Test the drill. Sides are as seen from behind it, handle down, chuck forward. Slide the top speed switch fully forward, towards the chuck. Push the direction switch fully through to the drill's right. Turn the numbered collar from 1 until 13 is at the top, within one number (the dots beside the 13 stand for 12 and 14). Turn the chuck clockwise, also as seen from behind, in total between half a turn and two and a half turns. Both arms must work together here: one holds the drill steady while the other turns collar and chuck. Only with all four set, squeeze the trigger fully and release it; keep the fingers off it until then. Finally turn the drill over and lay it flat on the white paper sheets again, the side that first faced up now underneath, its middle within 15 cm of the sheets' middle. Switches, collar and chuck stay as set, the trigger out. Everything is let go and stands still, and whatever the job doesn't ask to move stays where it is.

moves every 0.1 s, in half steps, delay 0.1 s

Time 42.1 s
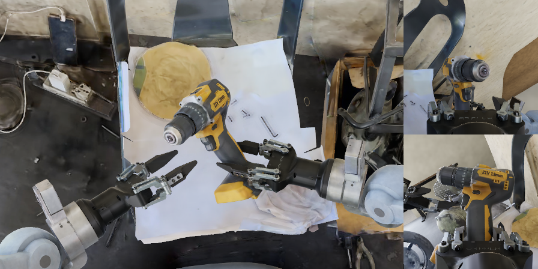C576 R508773311406521526533546582049e639694264 L494756307581514557544422456073e372683239

R481452506518492528490e490536501 L494490481529520493500
R483452509518494528490e490542497 L493488489529522493500
R483450509518494528490 L492484497529522495500
R483450507516494527490 L491480505526524496500
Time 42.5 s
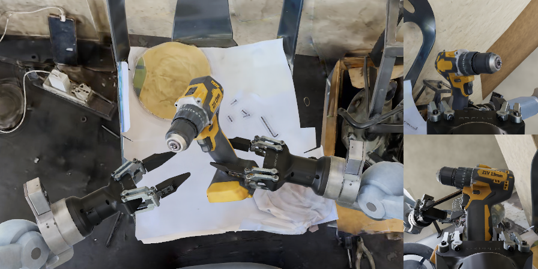C576 R504764310402500521519541589049e636701266 L493752304589497546532432434073e374684244

R483450509516494527490 L493478509526526496500
R483452507518494528490e480554494 L494472520526528496500e516496544
R483452507518494528490e479564486 L496470526526528498500
R485452509516494527490 L499464532524530502500
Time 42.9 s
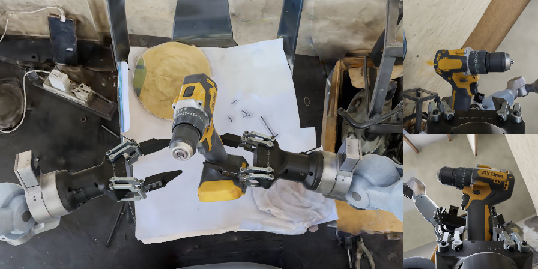C576 R500755309403479512505533594049e632709267 L491746307596487526515446417073e376684251

R485452511516494527490 L503462534522530502500
R491470513511498517490e480538496 L504476524514518501500
R497488512503502506490e495522488 L503496510504506500500
R503496512 L502504496
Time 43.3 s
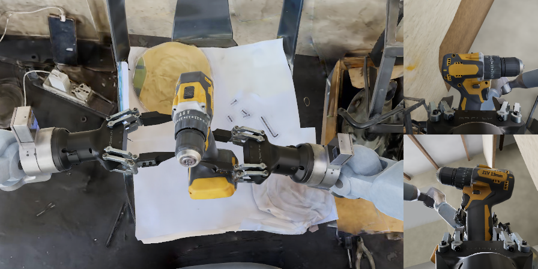C576 R497749308406465506496526597049e628718267 L491739312598485509502457410073e380683258

R501492508 L503504494
R501490510 L503504492
R499490508 L505502492
R499490508 L505502494
R499490508 L505502494
R499490508 L505502494
R499490508 L505502494
R499492506 L503502494
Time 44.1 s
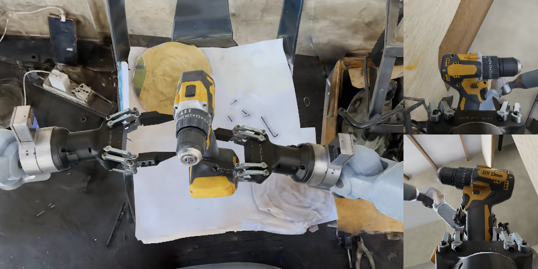C576 R498749309406465506497526597049e628718266 L491739312598485509502457410073e380683259

R500494504 L503502494
R500496504 L502502496
L502502496
L502502498
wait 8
L520498502
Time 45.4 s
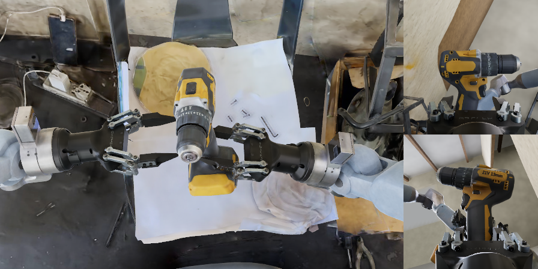C576 R497748310407464507497526597049e628718266 L492740312599485508501457410073e380683259

L536496503
L536494499
L528494500
L524496502
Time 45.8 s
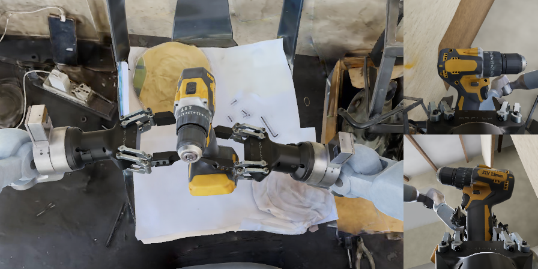C576 R498748310407464507497526597049e628718266 L497739313599485509501456410073e381683262

L522494502
L518496500502498500500
L514496499
L512496499
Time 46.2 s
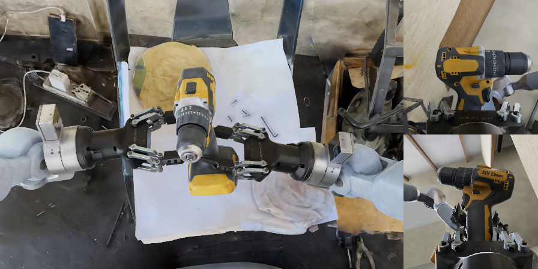C576 R498748310407464507497526597049e628718266 L501739313598485510502456410073e383683263

L510496501
L508496501
L506498505500500500472
L503500508502500500472
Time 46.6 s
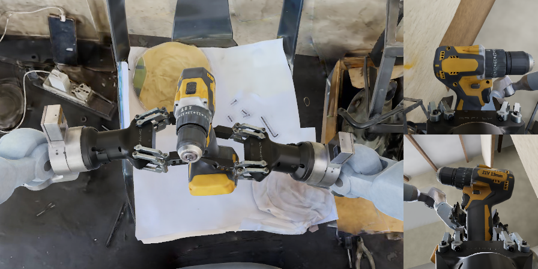C576 R498748310407464507497526597049e628718266 L503739313598485510502456410069e383684264

L499500506502500500479
L500498500502502498491
L500496500500500498491
L500496500500500500490
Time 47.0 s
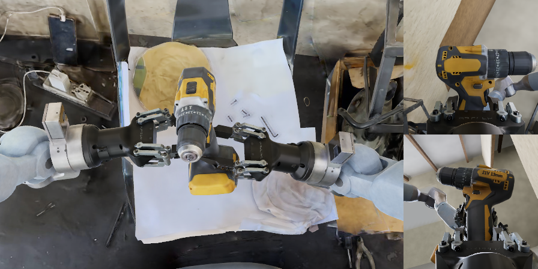C576 R498748310407464507498525597049e628718266 L503739314598485510502456410055e383684265

hold
hold
hold
hold
L500496498502500498517
